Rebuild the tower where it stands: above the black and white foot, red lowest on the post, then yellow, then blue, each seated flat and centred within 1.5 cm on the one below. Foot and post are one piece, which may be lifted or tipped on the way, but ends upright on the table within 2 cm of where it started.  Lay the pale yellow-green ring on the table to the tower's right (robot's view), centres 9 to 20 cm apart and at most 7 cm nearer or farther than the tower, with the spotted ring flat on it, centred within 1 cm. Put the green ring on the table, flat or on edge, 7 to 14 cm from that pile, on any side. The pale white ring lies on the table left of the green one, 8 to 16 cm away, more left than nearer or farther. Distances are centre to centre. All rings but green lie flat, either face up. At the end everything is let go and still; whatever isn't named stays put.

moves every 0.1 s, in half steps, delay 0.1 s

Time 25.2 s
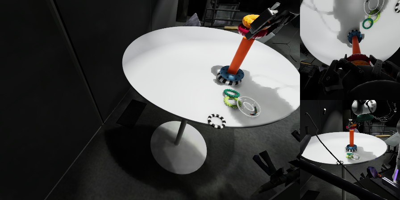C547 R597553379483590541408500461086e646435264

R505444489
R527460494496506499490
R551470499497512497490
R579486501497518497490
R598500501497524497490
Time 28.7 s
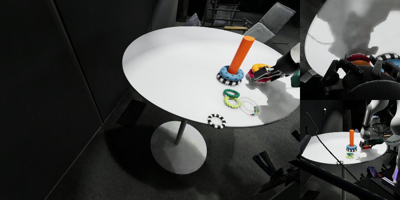C547 R629604377496591541401500489086e640454298

R502510515
R502506515
R502502515
R502502515
R502502513
R502502513
R502502513
R502502513
R502502513
R500502513
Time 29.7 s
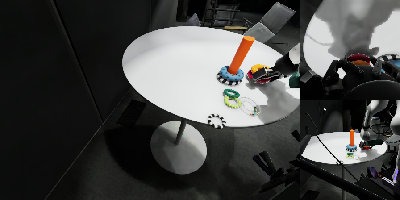C547 R629605378496591542401500489086e640455300

R503504511
R502504507
R501504504
R501502502
hold
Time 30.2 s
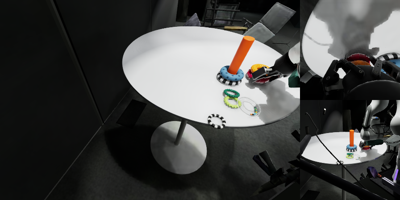C547 R629605379495591542401500490086e641456300

hold
hold
hold
hold
hold
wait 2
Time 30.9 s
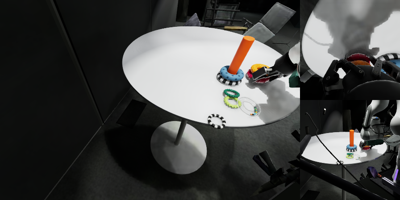C547 R630605379495591542401500488086e641456301

hold
hold
R500500500500500500514
hold
hold
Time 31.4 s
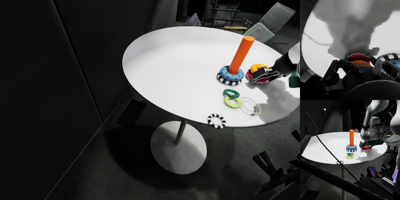C547 R630605379495591542401500488087e641456301

hold
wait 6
R501492482
R504482466
R507458450
R509432436
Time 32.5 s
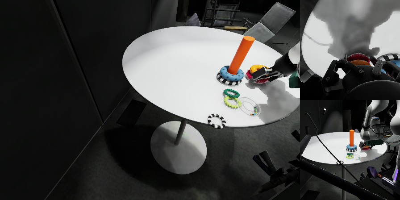C547 R630605378495591542401500488088e641455300

R497402428496496499500
R483382424490492497500
R452396431477484493488
R426416440467478490488
R430442454473482494491
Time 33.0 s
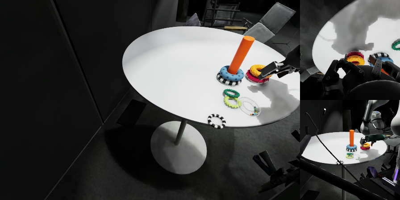C547 R628593371496593537401503483080e641446287

R421460465472480496492
R423476477469480493492
R443484487473484492492
R446482498477484487494
R449484501481486482500
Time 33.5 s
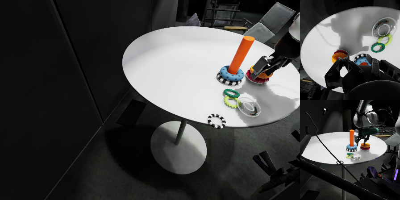C547 R612587365495598520405502470067e636441277

R449488501489494467494
R448492505499500456500
R450496508508504446492
R451500510513506443494
R453498517516508442489
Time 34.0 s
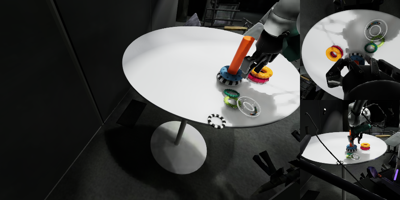C547 R601585364513598516409518462057e629443275

R457496525518508441494
R458492533521508439490
R457490539523508438495
R456490543523508438487
R454490547525506439492
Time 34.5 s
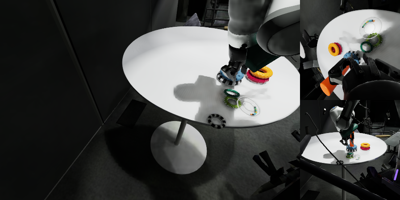C547 R590586363543588520420548464043e613450275

R469490547523504453492
R475494553521504465500
R487494557518504474500
R493490556517504480500
R493486550515504484500
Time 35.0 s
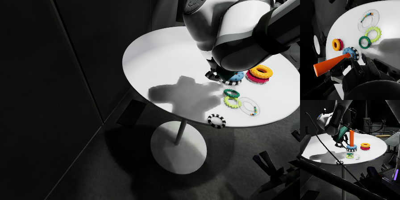C547 R583589367561576525432565467035e599462275

R495484543515504486500
R498484539512504487500
R501486538511504491500
R502486536511504493500
R502488536511504493500
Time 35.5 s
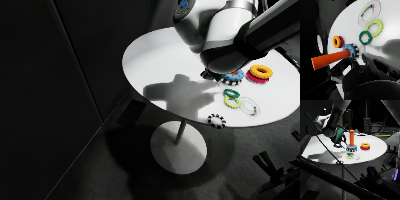C547 R580590372564572526435569469035e595468277

R501486530509504492500
R503484524508504494500
R503482518508504494500
R504482514508504494500
R507480512506504494500
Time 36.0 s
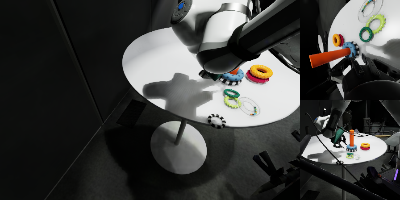C547 R580591374564572527435570470035e594470278

R507480512506504494500
R507480512506504495500
R505480512507504496500
R505480512507504496500
R505482512506504495500
R505482510506504495500
R505482510506504495500
R505482510506504495500
R505482510506504495500
R507478512506504495500
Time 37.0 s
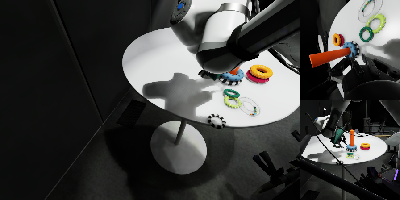C547 R580591374565571527435570470035e594470279

R507478512507504496500
R505484510507502498500
R506488508505502497500
R506490506505502497500
R505490506505502497500
R505490506505500497500
R505490506505500497500
R505490506505500497500
R505490506505500497500
R505490506505500497500
R505490506505500497500
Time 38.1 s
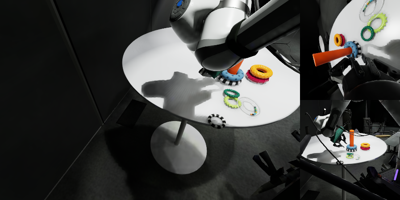C547 R580589375566571527436571471035e594470279

R503492503
R501494502
R500496500
R501496498
hold
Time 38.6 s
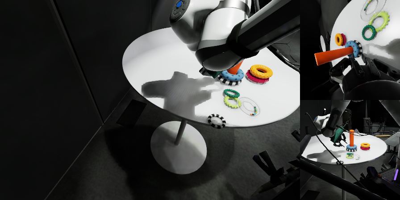C547 R581588376566569528436572473035e594470279

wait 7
R508510500
R517520505
R518520503
R523528507
R524534511
R523538513
R519536514
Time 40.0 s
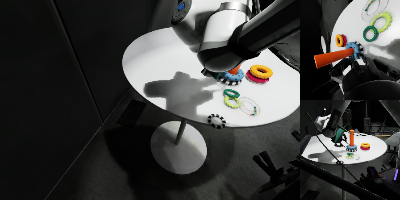C547 R583589376567569527437573473035e594470279

R516534515
R514532515
R512530514
R514532515
R514532515
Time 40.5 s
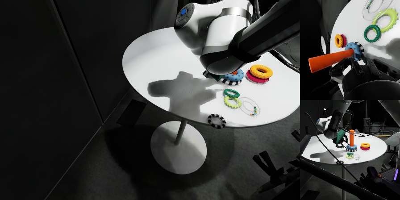C547 R586592377568569527437573473035e594471280

R513530512
R509526511
R505522510
R503520509
R503518509
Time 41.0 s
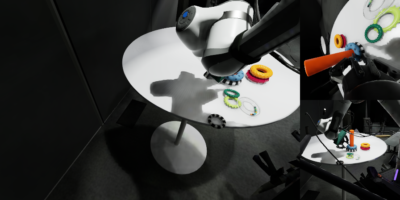C547 R587594378568568527437573473035e594472281

R503518509
R504516507
R504514507
R502512507
R503510505
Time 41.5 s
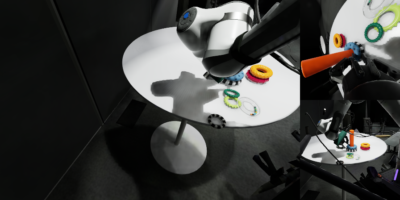C547 R587595378567569528436572473035e594472281

R503508503
R501504502
hold
hold
hold
R500502500500500500475
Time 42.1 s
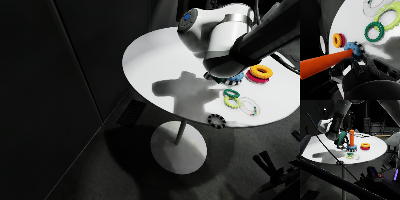C547 R588596379566569528436572473035e594473282

R500502500500500500475
R500502500500500500478
R500502500500500500482
R500502500500500500482
R500502500500500500482
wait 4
R501486496
R502470492
R502440492
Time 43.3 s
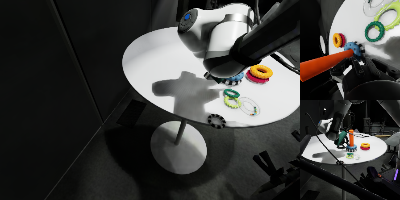C547 R588596379566569528436572473028e594472281

R503410490
R502374488
R503348482
R505332478
R506328475494500500490
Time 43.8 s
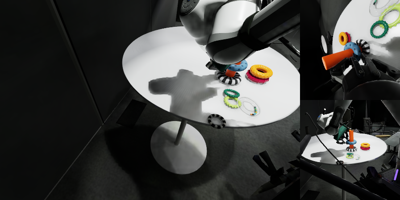C547 R587582381566569530436573476028e598466279

R508334473492498500490
R510340474492498498490
R510362474492498498490
R508380475492498498490
R507404477490498497490
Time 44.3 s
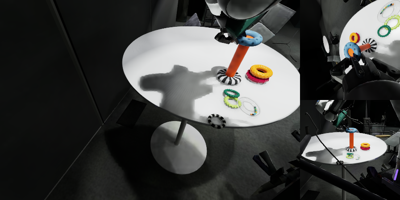C547 R587555381566569530435572477028e606455274

R506420481491498495490
R499432483493496496490
R495436484493496496490
R470452474493492496490
R448464463492488498490
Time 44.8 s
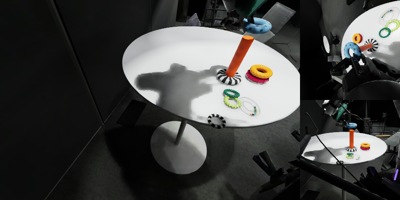C547 R587545380565570529434571476028e611451272

R429478453492482498490
R416490445492480500490
R418494446492480500490
R427512453492482500490
R433528459494484500490
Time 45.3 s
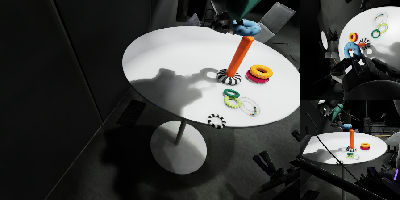C547 R574546373561571534436570468028e609451269

R436546462494484500490
R454540473496488499490
R465556477496492499490
R475568480
R477582478498496501490
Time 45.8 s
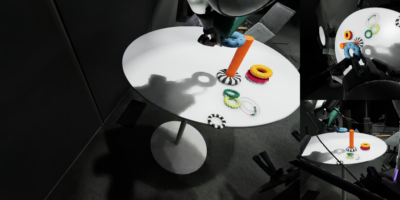C547 R565554368559572538439570462028e605453268

R483568480
R486572479
R487574481497498503490
R485582481
R489566482
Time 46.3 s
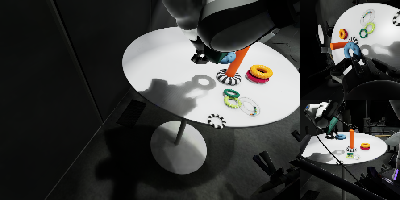C547 R562568366557572540440570460028e600458269

R488572484496498501490
R485576487
R485580489497498503490
R485582493
R486574498
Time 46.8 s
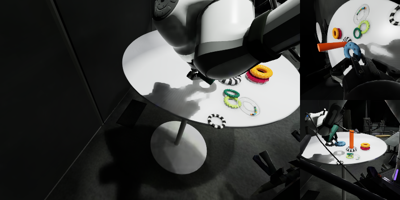C547 R561583364556572541441570458028e595464271

R485564502
R484544504
R481534507
R481526507
R479524506
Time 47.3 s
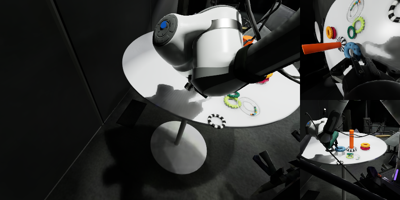C547 R561594364556572541442570458028e591469272

R482522505
R482518503
R483518501497504503490
R483518501495504503490
R485520500495504503490
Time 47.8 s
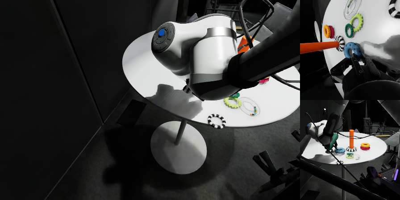C547 R560598365556572542442570458028e590472274

R485516500495504503490
R486510498497504503490
R486506498497504503490
R485502495497504503490
R487500496497504503490
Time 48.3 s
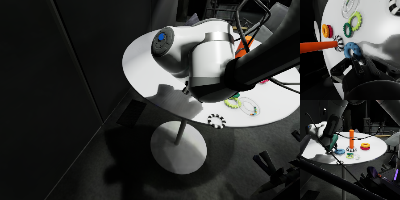C547 R560600365556572542442570458028e589474274

R487500496497504503490
R487500496497504503490
R487500496497504503490
R487498496498504501490
R489498497
R494498498
hold
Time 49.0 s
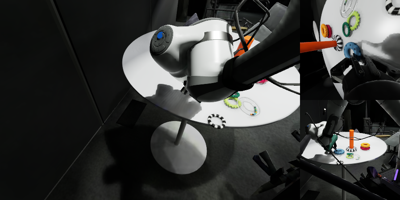C547 R558600365555573541441569458028e589474274

hold
hold
hold
hold
hold
